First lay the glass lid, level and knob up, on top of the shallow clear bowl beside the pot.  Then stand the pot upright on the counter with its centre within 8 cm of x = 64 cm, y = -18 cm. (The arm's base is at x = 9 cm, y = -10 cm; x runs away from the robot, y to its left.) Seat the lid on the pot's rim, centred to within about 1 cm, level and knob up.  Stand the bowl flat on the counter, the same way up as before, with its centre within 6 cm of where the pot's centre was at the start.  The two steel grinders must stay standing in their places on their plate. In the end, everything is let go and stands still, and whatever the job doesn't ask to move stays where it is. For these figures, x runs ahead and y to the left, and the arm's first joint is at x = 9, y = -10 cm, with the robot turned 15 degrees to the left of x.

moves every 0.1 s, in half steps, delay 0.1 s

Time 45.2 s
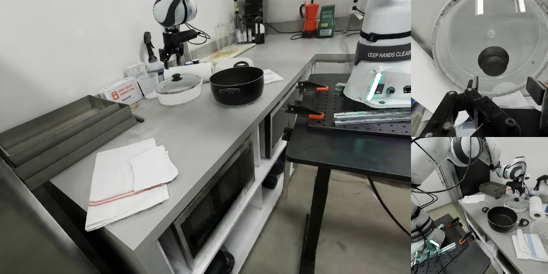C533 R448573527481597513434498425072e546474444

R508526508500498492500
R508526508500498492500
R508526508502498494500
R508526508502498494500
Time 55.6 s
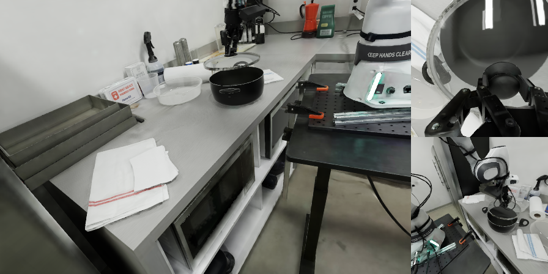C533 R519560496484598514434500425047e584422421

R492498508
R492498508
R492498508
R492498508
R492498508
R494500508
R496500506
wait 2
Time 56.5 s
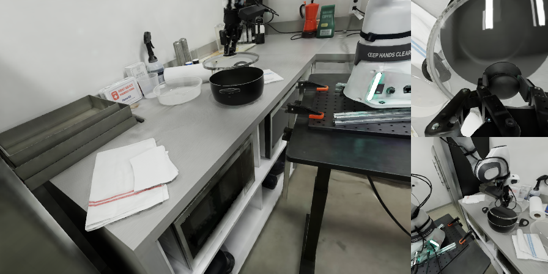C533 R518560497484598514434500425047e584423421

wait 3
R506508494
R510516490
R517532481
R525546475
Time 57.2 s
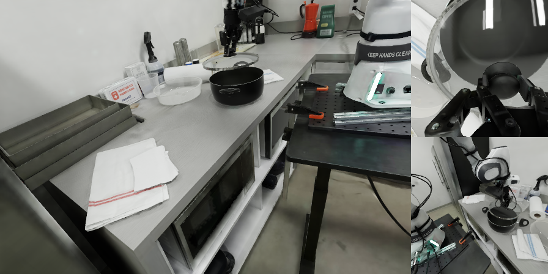C533 R518562496484598513434499425047e583423422

R525556475
R523560479
R518554485
R512544492
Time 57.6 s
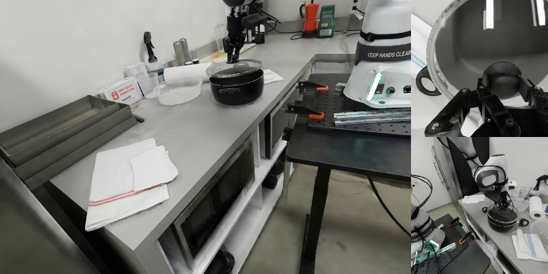C533 R521570493485598512434499425047e581425425

R508528496
R506512496
R506502498
R504496498
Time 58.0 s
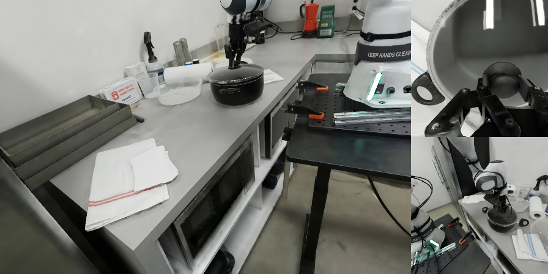C533 R521574493485598512434499425047e578427427

R504496498
R504496498
R504496498
R504496498
R506498496
R506498494
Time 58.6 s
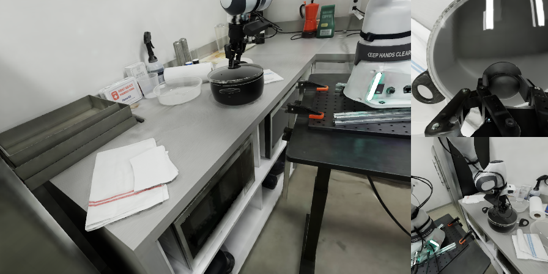C533 R521573494484598513434499425047e578427427

R506498494
R506498496
R504498496
R504498496
R504500496
R504504496
R504508496
R504512496
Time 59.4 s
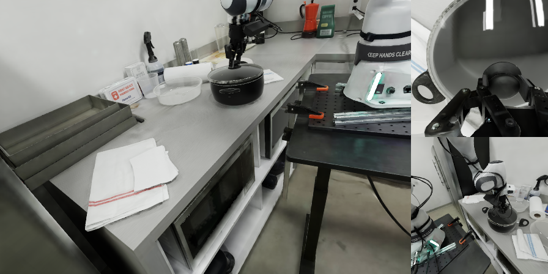C533 R521574493484598513434499425047e578427427

R504510496500500500524
R504508498500500500524
R504506498500500498524
R506508494500500498517
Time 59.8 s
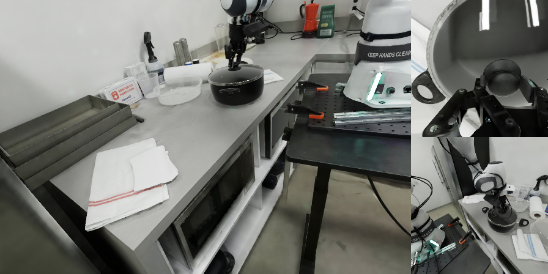C533 R521574494483598514434500425062e578427427

R506510494500500498508
R508510492
R508510490
R508512490
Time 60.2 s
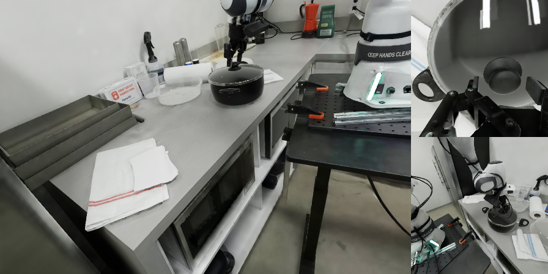C533 R521573494483597515434500425071e579427427

R510512490
R510512488
R510512488
R510512488
R510500488
R510490488
R508462488
R510438488
R498416484498488494500
R487402478500480490500
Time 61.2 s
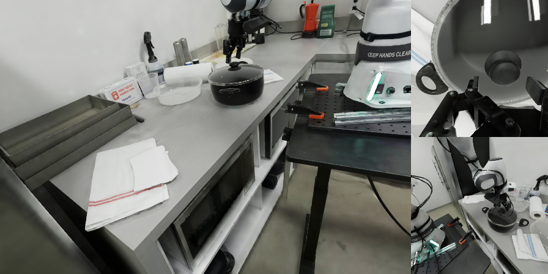C533 R520567496482597516436501423071e581425424

R471422477504466488500
R457450479508456486500
R447482484511448484494
R442506492513442482494
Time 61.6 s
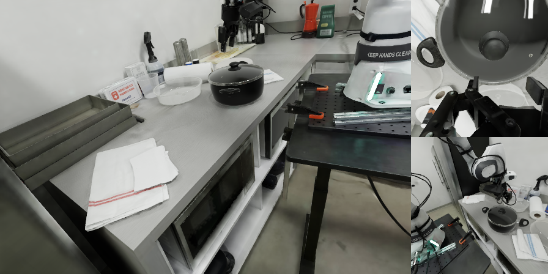C533 R513555493481597518452507412069e585421419

R440518496513440480494
R436524500513440480500
R432528504513440480500
R430528506513440482500
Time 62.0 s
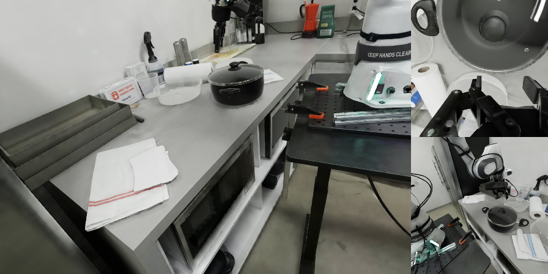C533 R505555492481596521477516404063e583422419

R428528506515438482500
R428528508515438482500
R426528508517438481494
R424528508517440481494
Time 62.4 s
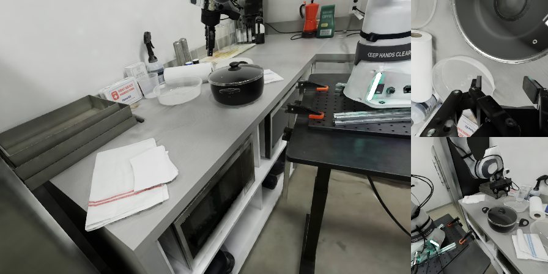C533 R494556492480595523509525403062e578425421

R422536510517440481493
R422542510517440483500
R421568518517440483500
R419590525515442484500
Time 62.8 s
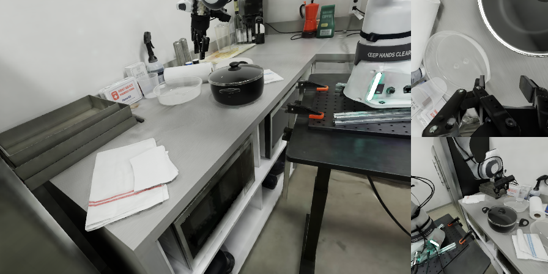C533 R483558492479594525539532413055e572429424

R429610530512458488500
R441624536508474492500
R457620535506486494500
R467612535506492496500
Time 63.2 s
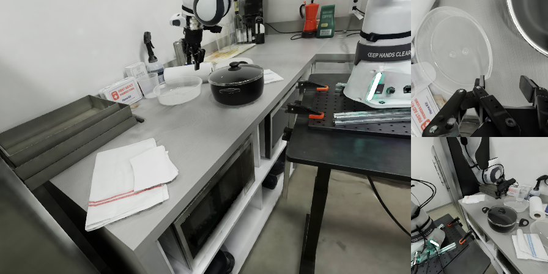C533 R474571494478594525557533425055e562438431

R475592533506494496500
R479578531506496496500
R481564525504496496500
R483556521504496496500
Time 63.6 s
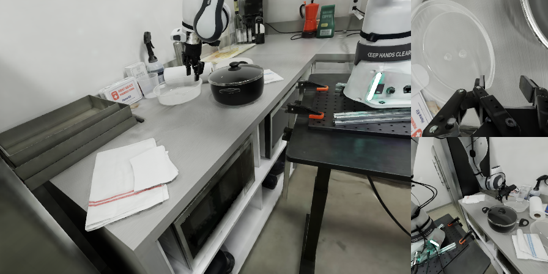C533 R472582497478594525558533425055e557446435

R487550518504498498500
R489546516
R493542516
R494540514
